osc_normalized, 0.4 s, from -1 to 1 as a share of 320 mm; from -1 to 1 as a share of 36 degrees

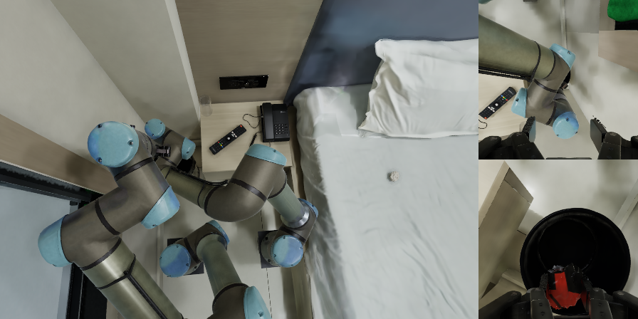R 480 255 403, 1 0 -100, -48 88 0, 38. L 323 220 890, 30 13 -95, 9 98 16, 66. Camera 74 0 1568, 29 -6 -96, -8 -100 3

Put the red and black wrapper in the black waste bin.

[-0.018, 0.015, -0.009, 0.009, 0.008, 0.020, 0.99, 0.000, 0.000, 0.000, 0.000, 0.000, 0.000, -0.50]
